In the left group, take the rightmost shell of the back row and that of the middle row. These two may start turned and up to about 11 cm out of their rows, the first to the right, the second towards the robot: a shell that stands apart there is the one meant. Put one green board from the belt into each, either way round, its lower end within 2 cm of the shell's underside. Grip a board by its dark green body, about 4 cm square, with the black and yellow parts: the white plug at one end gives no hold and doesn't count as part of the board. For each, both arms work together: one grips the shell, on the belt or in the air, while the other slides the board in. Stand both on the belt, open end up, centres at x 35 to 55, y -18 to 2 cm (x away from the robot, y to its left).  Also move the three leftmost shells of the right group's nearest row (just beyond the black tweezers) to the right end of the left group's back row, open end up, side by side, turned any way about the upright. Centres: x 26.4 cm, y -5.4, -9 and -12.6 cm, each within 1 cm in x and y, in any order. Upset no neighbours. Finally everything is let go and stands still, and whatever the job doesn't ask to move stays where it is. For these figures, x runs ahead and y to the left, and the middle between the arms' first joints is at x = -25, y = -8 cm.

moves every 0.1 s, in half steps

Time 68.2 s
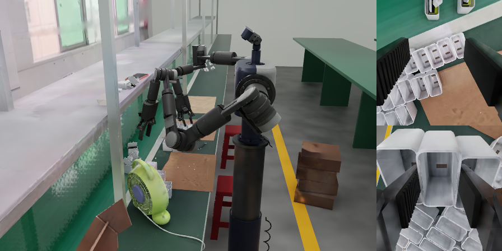C520 R504686744528596494408525469034e521601818 L446666656477597512550501587052e488645598

hold
hold
R495502495500496500490e497500494
R477510483499488506490e487500480
R454516462496476513490e475498463
R438520444497464519490e464496443
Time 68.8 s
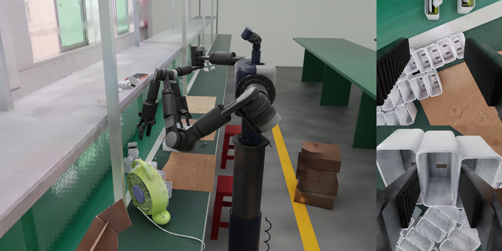C520 R497688739522597495412518457033e517601812 L446666656477597512550501587052e488645598

R423524428497454523490e457494423
R415524411498446527495e453492408
R409522400500442528494e455490395
R410518390504438530493e460490387
R415512385506436529493e465490384
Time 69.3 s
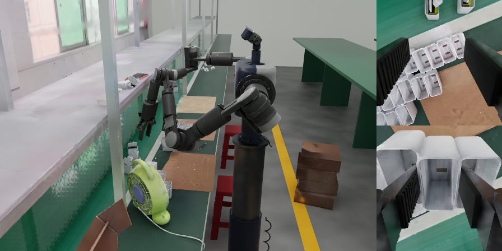C520 R473694715497600501444499417034e507599789 L446666656477597512550501587052e488645598

R422506380506436529490e474490387
R431500385508440529490e483490393
R443496395510446525490e490490402
R457494409509454521490e494492418
R470494430506466515490e499494437
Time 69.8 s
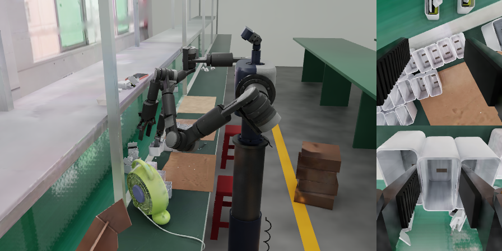C520 R457694690474596501491498400034e503597766 L446666656477597512550501587052e488645598

R484496456505480509490e501496462
R495498482503494504490e499498482
R501498494
hold
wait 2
R500512500
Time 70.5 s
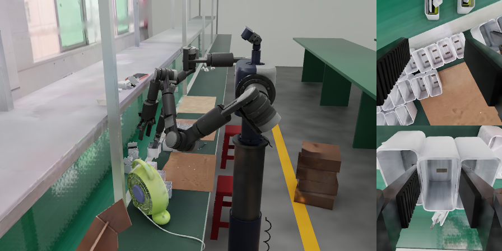C520 R455693686471596501497500400034e503596761 L446666656477597512550501587052e488645598

R500524500
R502528502
R502528500
R500528498
R500528498e500534500
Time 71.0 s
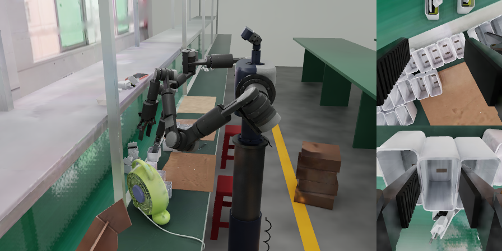C520 R455700686470596501497500400033e503601760 L446666656477597512550501587052e488645598

R502530498e500536500
R503530493498500498494
R501528496500500500495
R499528496500500500493
R501528492500500500493
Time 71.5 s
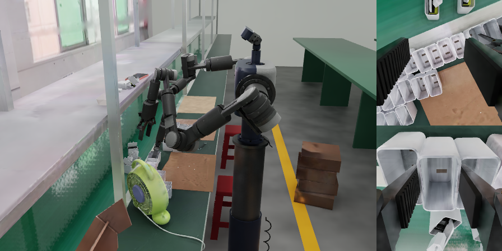C520 R454707685470596501496499400034e503607759 L446666656477597512550501587052e488645598

R501528492500500500492
R501518494500500500540e503526495
R502506500500500498540e502518500
R504502497500500498532
R500500500500500500513
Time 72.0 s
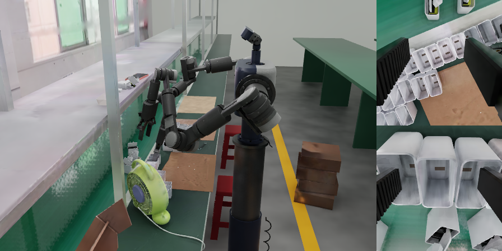C520 R455710684471596501497500400071e504610758 L446666656477597512550501587052e488645598

hold
hold
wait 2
R500486500500500500493
R500472500500500500493
R503450504500500500494
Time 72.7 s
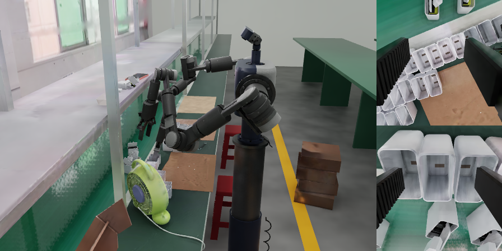C520 R455706684471596501497500400066e504608759 L446666656477597512550501587052e488645598

R505432505
R512426510
R521430517e498470531
R528436524e499474536
R534442525
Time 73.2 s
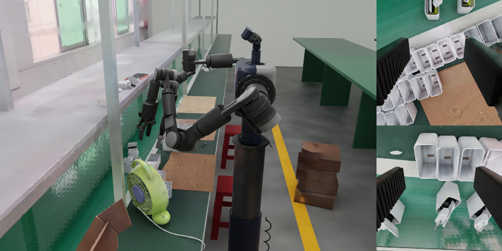C520 R461689688471596501497500400065e503600765 L446666656477597512550501587052e488645598

R519466518
R501488506
hold
hold
hold
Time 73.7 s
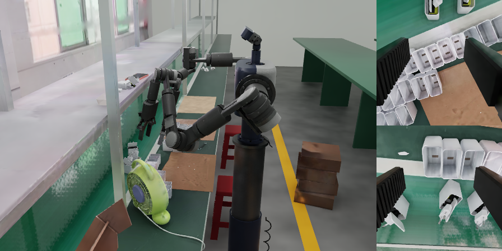C520 R463686689471596501497500400065e503598767 L446666656477597512550501587052e488645598

hold
hold
hold
hold
hold
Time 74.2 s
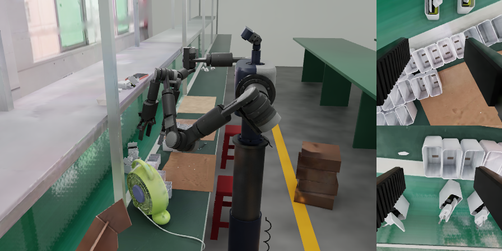C520 R463686689471596501497500400065e503598767 L446666656477597512550501587052e488645598

hold
hold
hold
hold
hold
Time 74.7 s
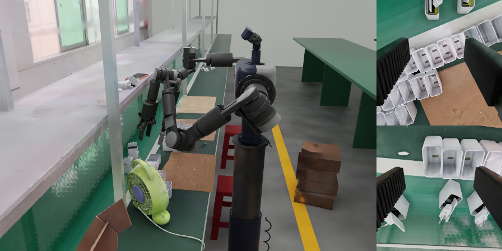C520 R463686689471596501497500400065e503598767 L446666656477597512550501587052e488645598

done
